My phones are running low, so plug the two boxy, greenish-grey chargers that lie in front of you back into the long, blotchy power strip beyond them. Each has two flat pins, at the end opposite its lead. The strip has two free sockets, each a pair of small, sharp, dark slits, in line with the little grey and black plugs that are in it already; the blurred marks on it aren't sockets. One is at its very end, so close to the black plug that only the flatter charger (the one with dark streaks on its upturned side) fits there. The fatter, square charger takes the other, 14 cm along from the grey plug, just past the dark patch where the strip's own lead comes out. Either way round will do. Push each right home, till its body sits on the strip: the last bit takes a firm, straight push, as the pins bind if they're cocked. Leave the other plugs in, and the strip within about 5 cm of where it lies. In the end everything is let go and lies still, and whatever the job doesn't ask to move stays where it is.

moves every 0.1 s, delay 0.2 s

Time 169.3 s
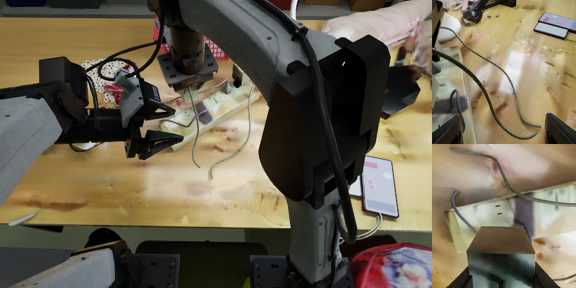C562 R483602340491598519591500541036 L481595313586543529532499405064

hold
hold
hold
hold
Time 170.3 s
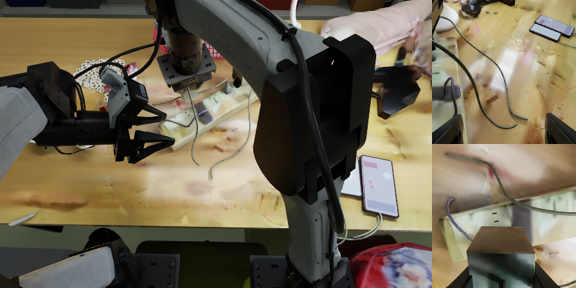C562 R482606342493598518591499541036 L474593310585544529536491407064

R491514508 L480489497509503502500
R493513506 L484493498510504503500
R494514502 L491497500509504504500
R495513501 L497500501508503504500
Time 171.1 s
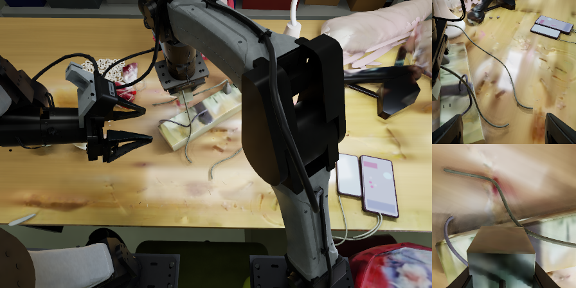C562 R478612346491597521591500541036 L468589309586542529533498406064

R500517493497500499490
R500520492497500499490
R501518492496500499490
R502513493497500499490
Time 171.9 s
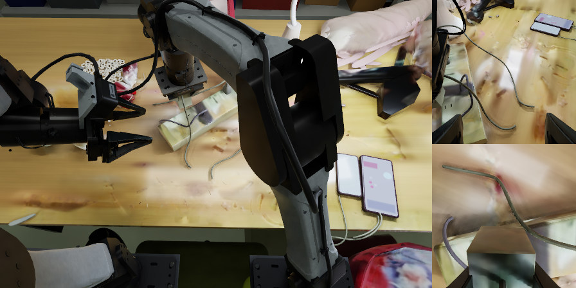C562 R477615345491597520591500541036 L468589309586542529532499405064

R502508495
R501505497
R500502499
hold
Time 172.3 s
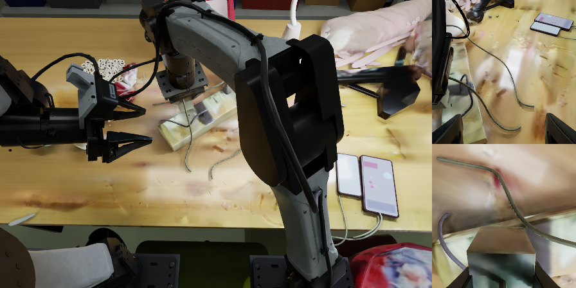C562 R478618344492598518591499541036 L468589308586542529532499405064

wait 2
R499501499
R498502498
R498504499
R498505499
R499506499
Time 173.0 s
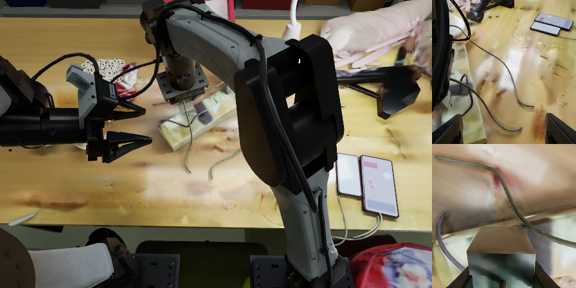C562 R478619344492598518591499541036 L468589308586542529532499405064

R499508498
R499508498
R499507500
R500505500
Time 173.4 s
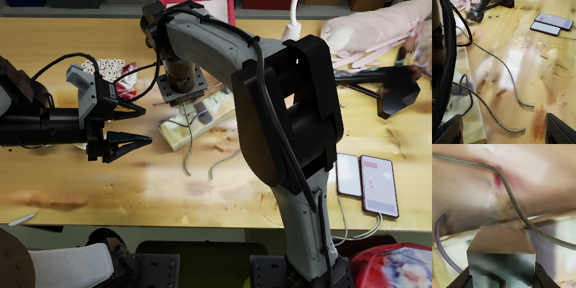C562 R478620344492598518591500541036 L468589308586542529532499405064

R499504500
R499503500
R499502500
hold
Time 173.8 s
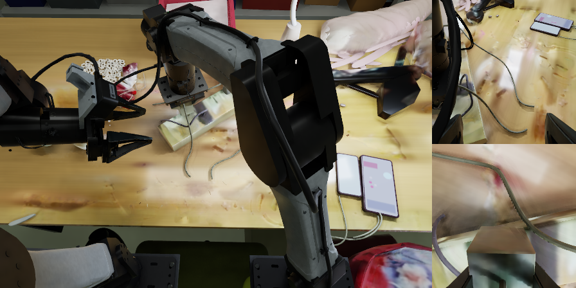C562 R478621344492598518591499541036 L468589308586542529532499405064

hold
hold
hold
hold
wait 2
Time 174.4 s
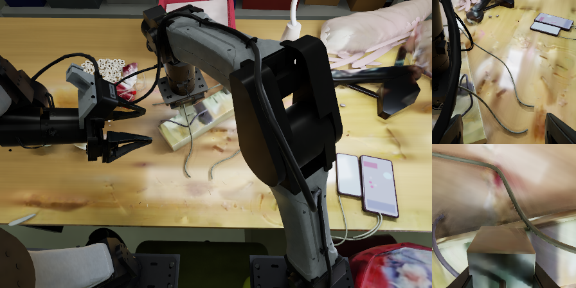C562 R478622344492598518591499541036 L468589308586542529532499405064

R500504500
R500508500
R501512500
R501516499
R502520499
R502522499
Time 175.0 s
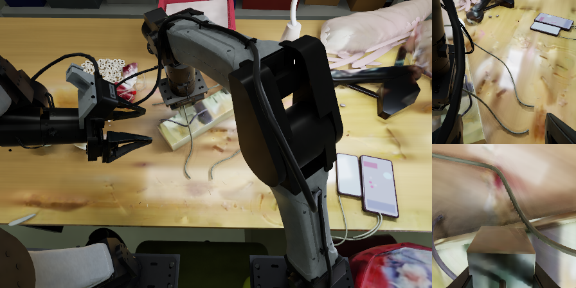C562 R477624344491598520591500541036 L468589308586542529532500405064

R503519497
R503519497497499498490
R503519496497499498490
R503510496497499498490
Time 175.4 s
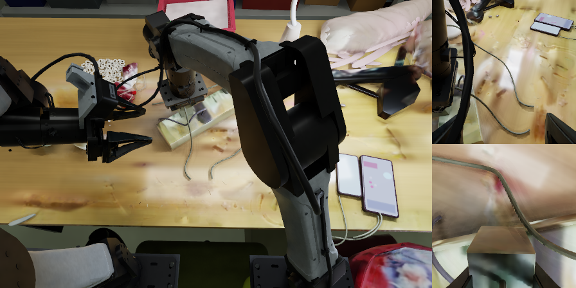C562 R477624345491597521591500541037 L468589308586542529532500405064

R503502496497499498490
R503502497497499498490
R502502497497499498490
R501501498497499499490
R502502499
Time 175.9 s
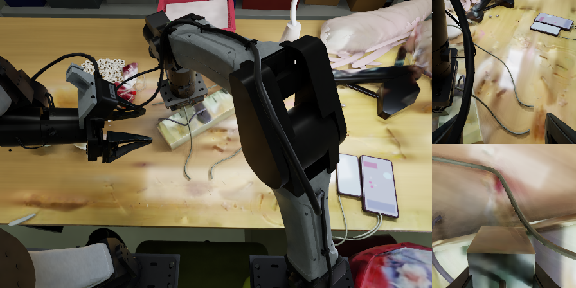C562 R477624345491597521591500541037 L468589308586542529532500405064

R502502499
R501502498
R502502498
R502502498
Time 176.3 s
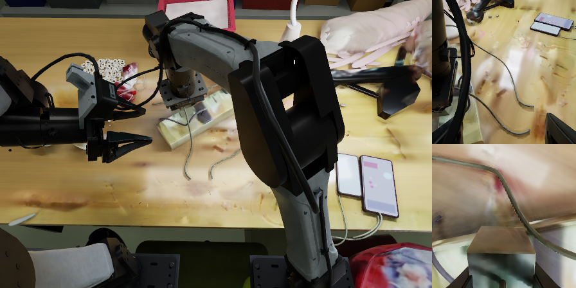C562 R477624345491598520591500541037 L468589308586542529532500405064

R501502498
R501502498
R501502498
R501501498
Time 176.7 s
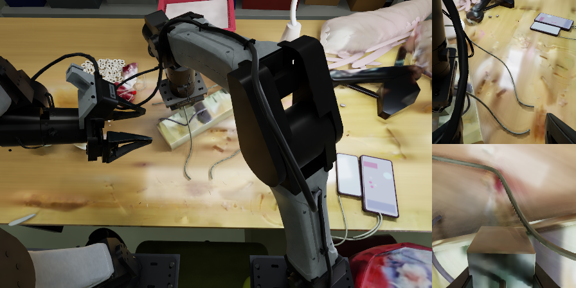C562 R477624345491598520591500541036 L468589308586542529532500405064

R501502498
R500501498
R500501498
R500501499499500500523
R500501500499500500523
R499488502500500500518
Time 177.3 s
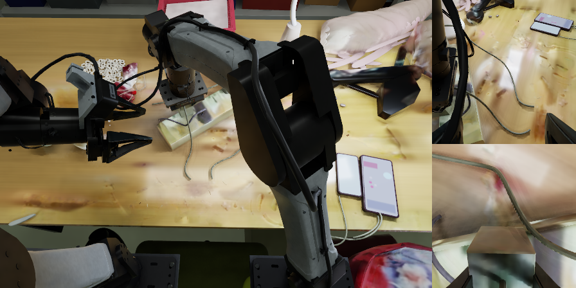C562 R478625343492598516591501542048 L468589308586542529532500405064

R498470509505501501500
R497442514509502502500
R497425516510502502500
R500423512511502503500
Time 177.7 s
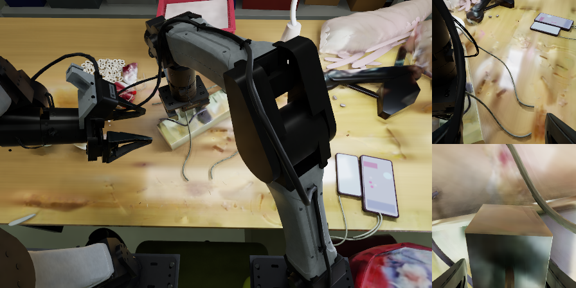C562 R479620339494600508590502543058 L468589308586542529532500405064

R503431509512502503500
R506450504510502502500
R505455506511502503500
R503462508512502503500
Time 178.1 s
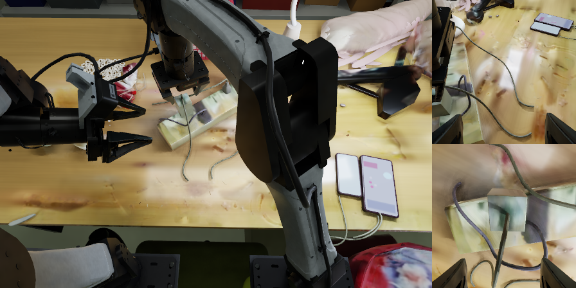C562 R479606338494600508590502543058 L468589308586542529532500405064

R502465509512502503500
R502466510512502503500
R502466510512502503500
R502467511512502503500
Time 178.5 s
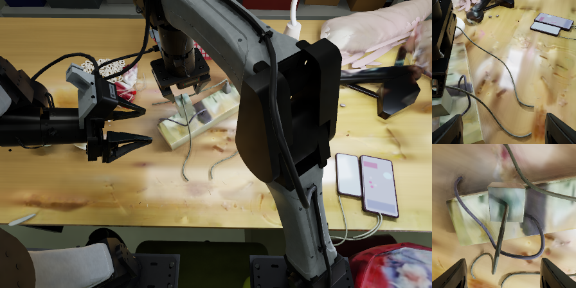C562 R480605337495600507590502543058 L468589308586542529532500405064

R502468510512502503500
R502471509511502503500
R502479508509502502500
R502491506505502500500
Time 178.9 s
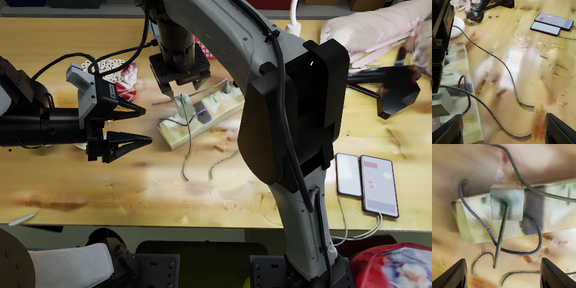C562 R479599338491599513590502544058 L468589308586542529532500405064

R502501503
R501504502
R500504501
R500504501
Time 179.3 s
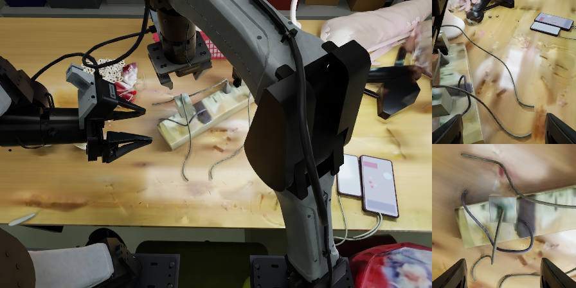C562 R480596340491598518590500543058 L468589308586543529532500405064

R500504500
R500504500
R500505500
R500505500
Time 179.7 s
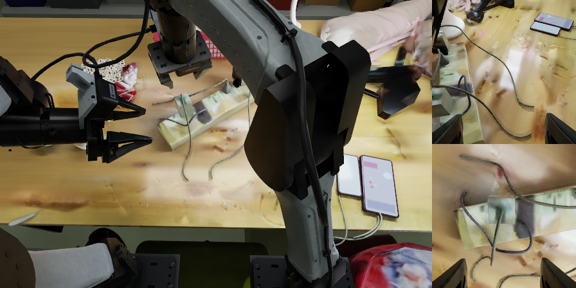C562 R480596340491598519591500542058 L468589308586543529532500405064

R500504499
R500504499
R500504499
R500504499
R500504499
R500504499
R500504499
R500504499
R500504499
R500503499
R500502499
R500502499
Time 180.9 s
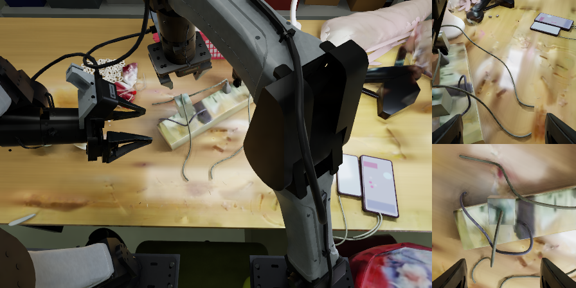C562 R480596340491598519591500542058 L468589308586543529532500405064

done
